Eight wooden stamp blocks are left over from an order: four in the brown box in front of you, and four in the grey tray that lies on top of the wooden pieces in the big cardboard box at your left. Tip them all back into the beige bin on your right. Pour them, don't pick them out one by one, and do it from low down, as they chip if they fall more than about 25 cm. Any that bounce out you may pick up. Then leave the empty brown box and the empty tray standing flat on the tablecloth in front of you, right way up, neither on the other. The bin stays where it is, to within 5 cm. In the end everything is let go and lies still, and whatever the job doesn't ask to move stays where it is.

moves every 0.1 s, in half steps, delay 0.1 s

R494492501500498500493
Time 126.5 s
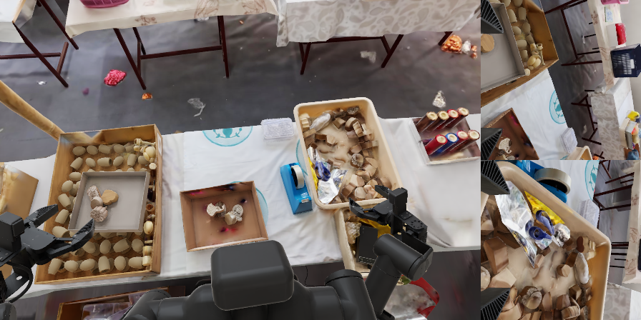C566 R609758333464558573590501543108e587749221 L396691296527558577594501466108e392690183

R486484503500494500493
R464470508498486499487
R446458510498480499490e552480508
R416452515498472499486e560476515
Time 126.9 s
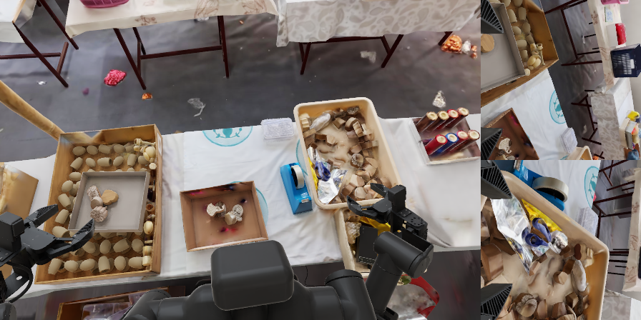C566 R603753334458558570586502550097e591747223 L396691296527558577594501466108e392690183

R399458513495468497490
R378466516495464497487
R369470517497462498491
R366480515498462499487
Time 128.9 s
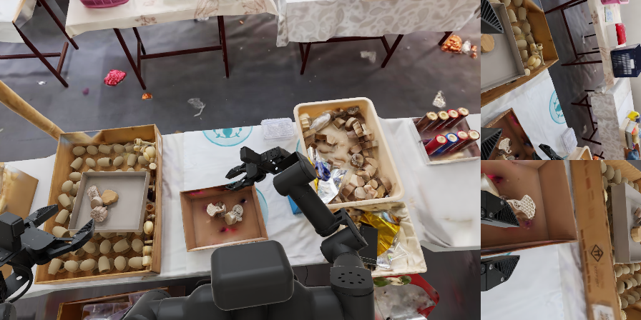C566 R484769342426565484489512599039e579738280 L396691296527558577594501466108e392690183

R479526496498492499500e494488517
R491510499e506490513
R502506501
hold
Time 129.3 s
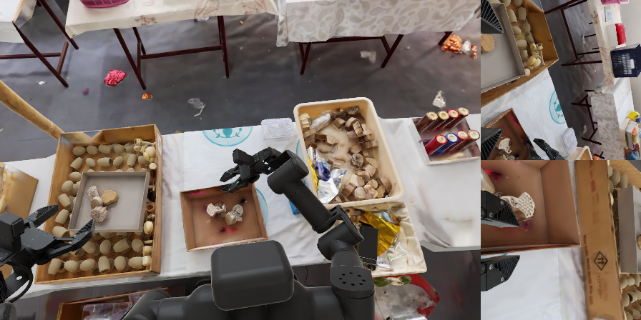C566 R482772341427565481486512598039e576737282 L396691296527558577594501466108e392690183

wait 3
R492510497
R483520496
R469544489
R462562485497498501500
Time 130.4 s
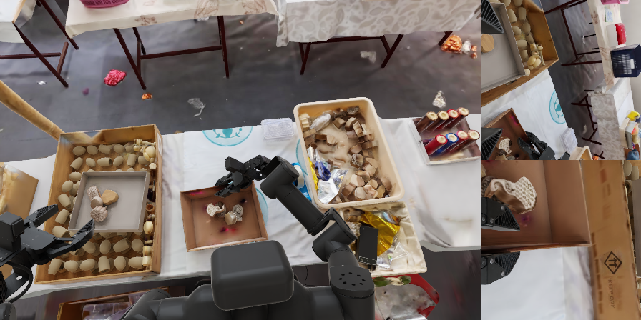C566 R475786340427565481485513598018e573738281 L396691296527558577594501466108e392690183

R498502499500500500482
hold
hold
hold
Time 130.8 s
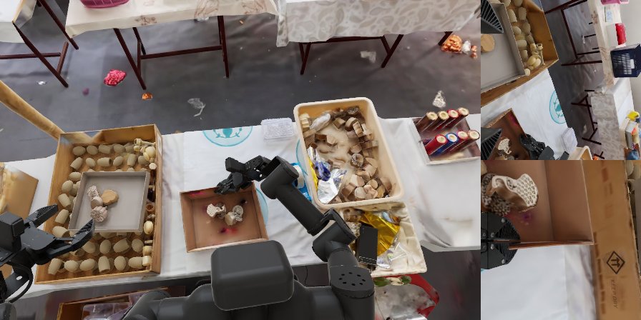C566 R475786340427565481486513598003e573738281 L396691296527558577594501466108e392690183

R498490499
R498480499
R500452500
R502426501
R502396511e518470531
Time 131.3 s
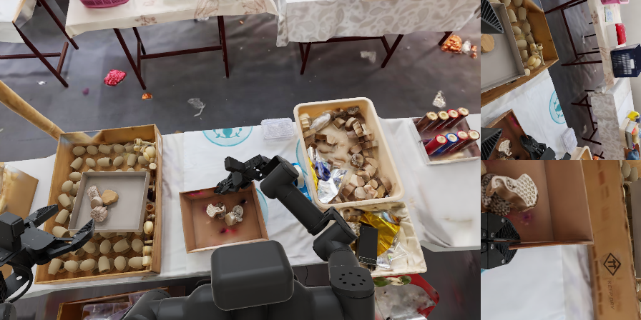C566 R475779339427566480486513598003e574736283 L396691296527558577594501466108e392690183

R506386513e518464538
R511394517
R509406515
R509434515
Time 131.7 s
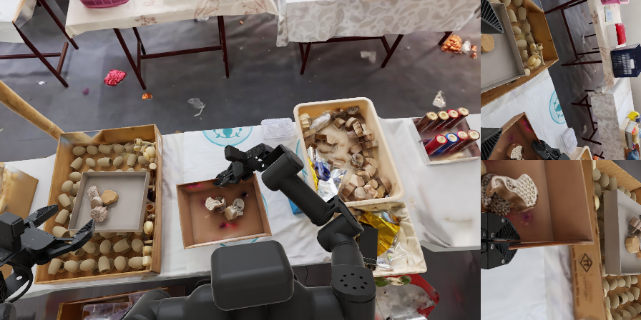C566 R476760341427565480486513598003e576731288 L396691296527558577594501466108e392690183

R507454514
R506478506
R502486504
R500492500
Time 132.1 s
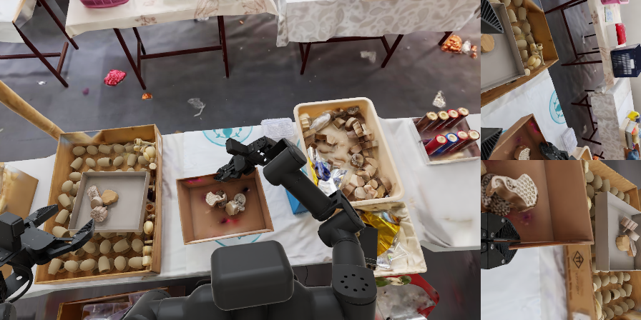C566 R477756343427565481486513598003e576729290 L396691296527558577594501466108e392690183

R500492500
R500492500
R500492500
R500494500
R500496500
hold
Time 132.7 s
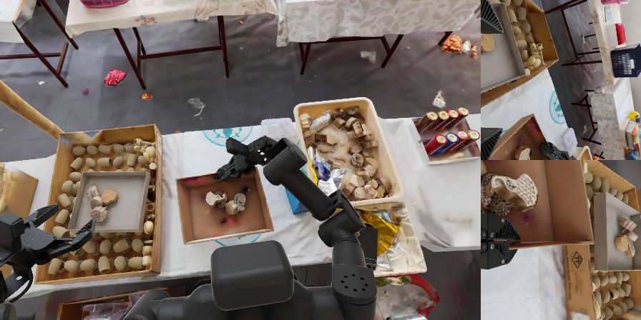C566 R477755343427565481485513598003e576728291 L396691296527558577594501466108e392690183

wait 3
R508494505
R516490513500502500498
R536480533499508497498
R553474544499514497498
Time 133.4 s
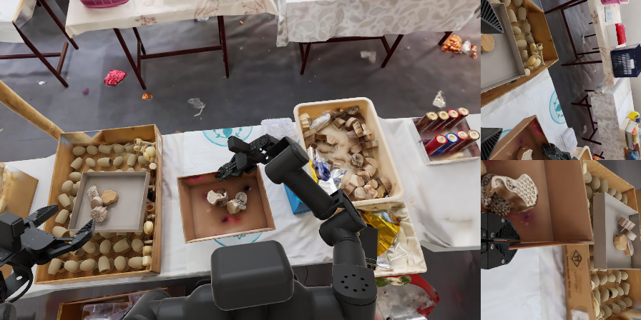C566 R480753345427565481487514598003e579727291 L396691296527558577594501466108e392690183

R580468564501522496498
R597470568499524497498
R612474573501528498498
R619482570500530500498
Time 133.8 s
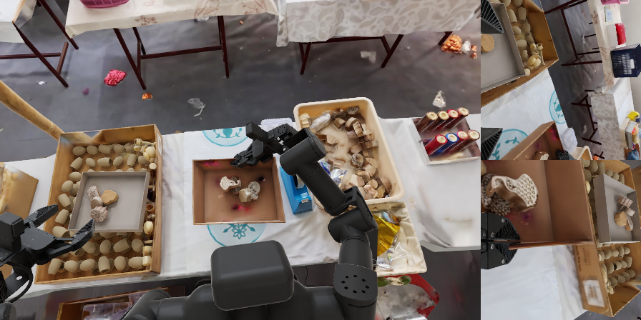C566 R498747358426567493503513599003e586724291 L396691296527558577594501466108e392690183

R623492564500534500498
R624498559500536500498
R625500553500538500498
R626500549498538499498
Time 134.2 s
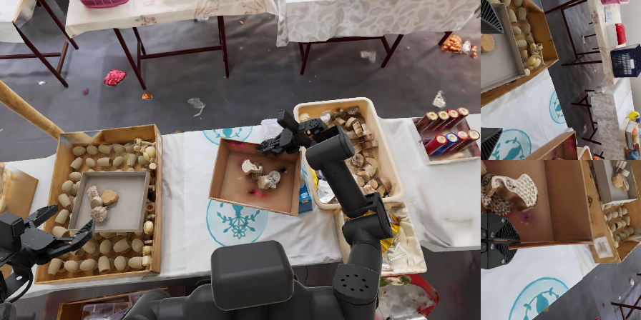C566 R523745370426567512528513595003e596723287 L396691296527558577594501466108e392690183

R628500545498538499498
R629500544500538500498
R631502540500538500498
R632504539500538500498
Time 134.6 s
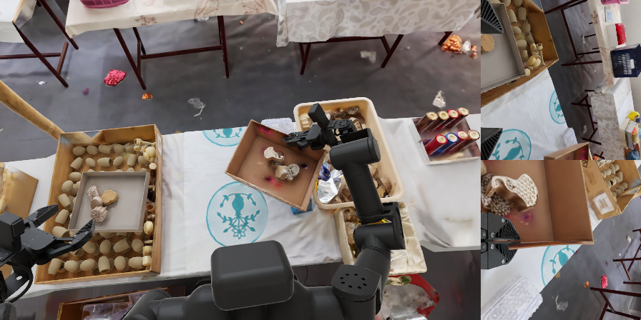C566 R548744379432567531551513585003e603722282 L396691296527558577594501466108e392690183

R636504536500534500498
R637504535498532499498
R639504536499532497498e514494493
R637502535501532498498e510494495
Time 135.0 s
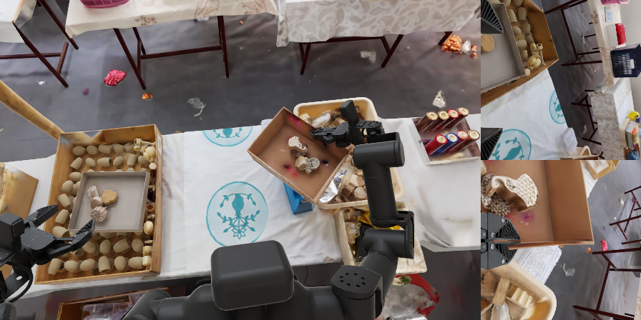C566 R576744387442567546570512570003e608721279 L396691296527558577594501466108e392690183

R633500530503530499498
R641500530503532495498
R641500530503532492498
R638496530504530493498
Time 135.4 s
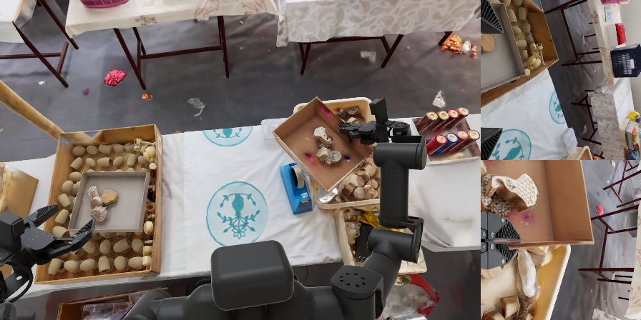C566 R602744393455567558584509554003e610719279 L396691296527558577594501466108e392690183

R639490529505530492498
R640488527505530489498
R638484530506528487498
R637482532507528486498
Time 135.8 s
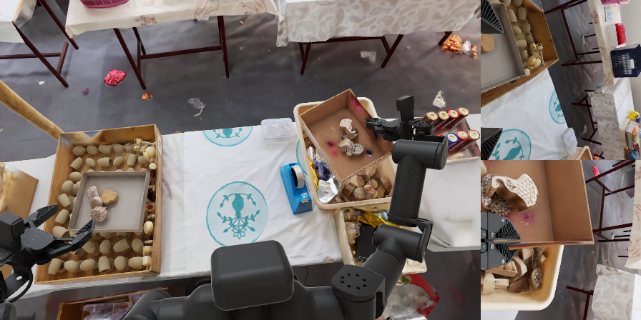C566 R630742399473568568593501536003e612713281 L396691296527558577594501466108e392690183

R630472535508522481498
R624466538508516477498
R600450537510512466498
R576440533510508459498
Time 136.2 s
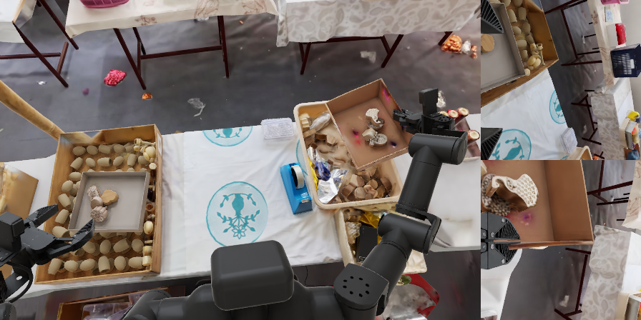C566 R655736406494566575596483523003e613706285 L396691296527558577594501466108e392690183

R542438527512502453498
R527442517511502450498
R503450509511500450498
R491456503510500452498
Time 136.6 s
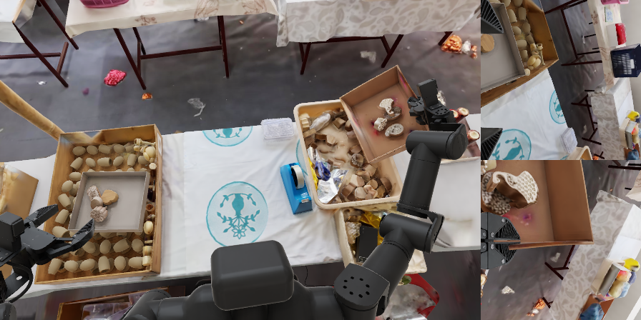C566 R661723410516557580585450518003e614707284 L396691296527558577594501466108e392690183

R475462498509500449498e495550471
R466464494509500449498e494550470
R448472492512498453498
R444476487511498450498
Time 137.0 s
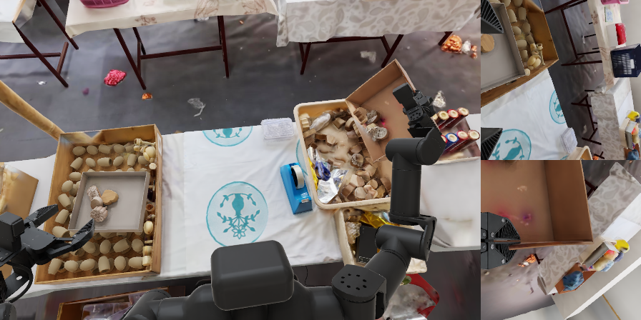C566 R655713410535541584563423512003e614715278 L396691296527558577594501466108e392690183

R432486487510496452498
R426492485510494452498
R424492481510494452498
R420494479510494452498
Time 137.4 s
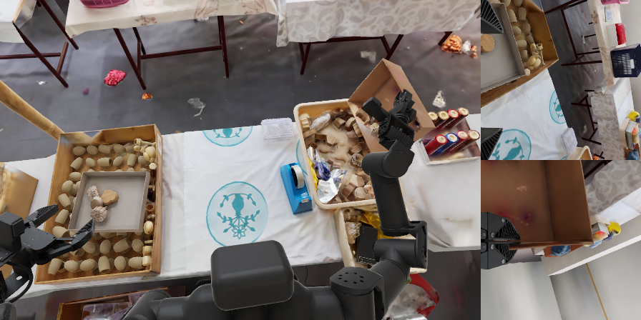C566 R641710406543521588533406506003e614722271 L396691296527558577594501466108e392690183

R419494478512492453498
R417496477512490453498
R418504473513490454498
R415510469512490455498
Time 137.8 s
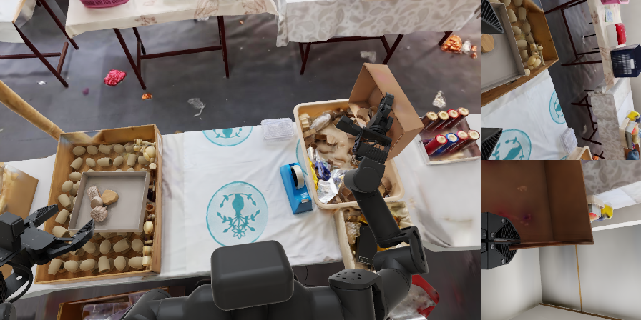C566 R625707402541498591501400498003e614726264 L396691296527558577594501466108e392690183

R416520464512488455498
R417522463514488457498
R429528466512490463498
R439530470511490469498
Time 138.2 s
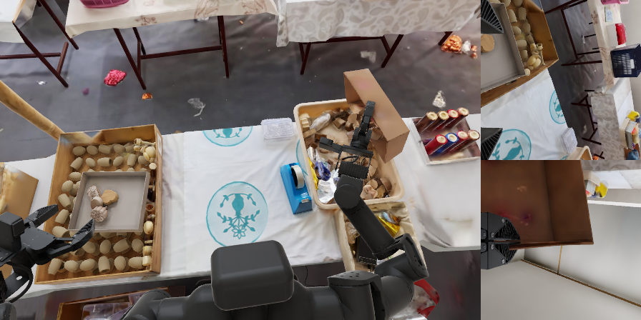C566 R610710395531478593473405487003e614729258 L396691296527558577594501466108e392690183

R459526478507494478498
R475522486504496486498
R488508492503498492498
R495506497
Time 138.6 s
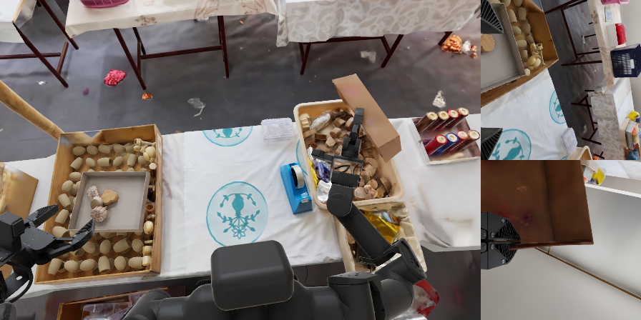C566 R604713392526472592464408482003e614730256 L396691296527558577594501466108e392690183

R497502498
R497502498
R497502498
R497502498
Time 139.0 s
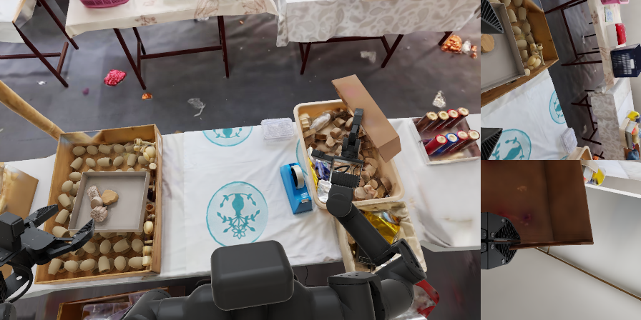C566 R604713392526472592464408482003e614730256 L396691296527558577594501466108e392690183

hold
hold
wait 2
R503494499498500503498
R506490502497500508498
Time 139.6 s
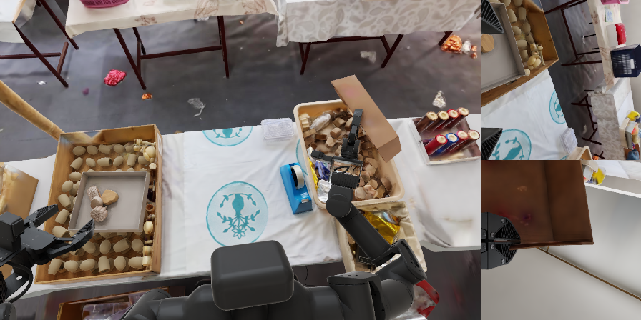C566 R604714392525473593464408483003e614730256 L396691296527558577594501466108e392690183

R513472506495498518498
R520460510491498528498
R524444511489496538498
R526440512487492546498
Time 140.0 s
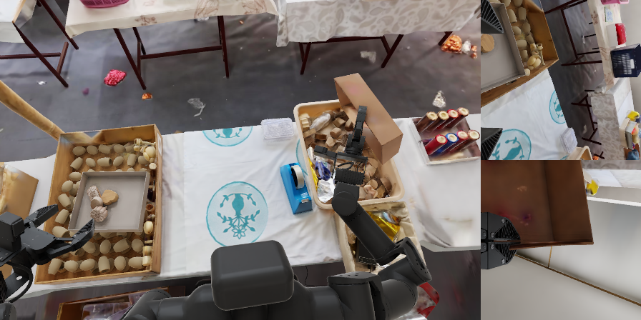C566 R608710394528486595483402491003e617727256 L396691296527558577594501466108e392690183

R522440510484490550498
R520448510482488550498
R508464510482486550498
R503470509480486549498
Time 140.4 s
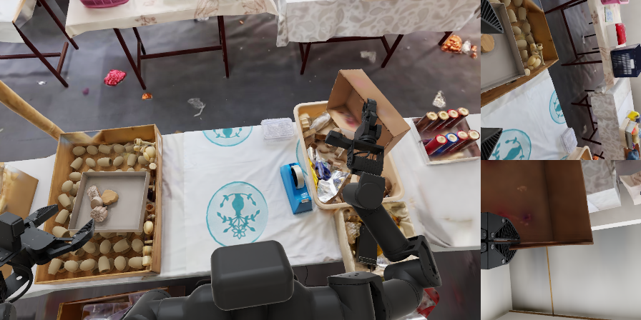C566 R611704396521511597520402506003e619723258 L396691296527558577594501466108e392690183

R488482511477486550498
R479482515477486547498
R461494513475484546498
R450498508473482545498
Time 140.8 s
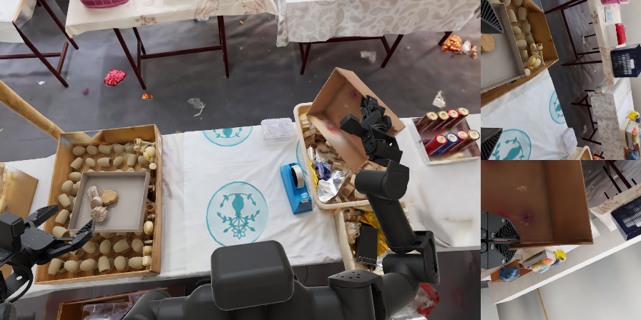C566 R606705398503535594549418529003e618721264 L396691296527558577594501466108e392690183

R429508499472480544498
R418514494473480542498
R402524486472478536498
R394534479471478534498
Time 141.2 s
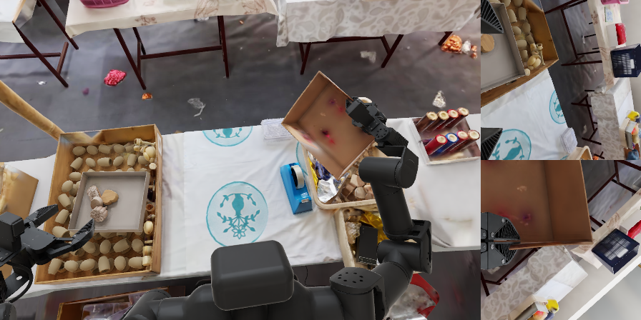C566 R590711396477552582564444553003e614720272 L396691296527558577594501466108e392690183

R387536472474478529498e466514530
R383540467475476527498e462518525
R379540459477476524498
R380542453478478519498
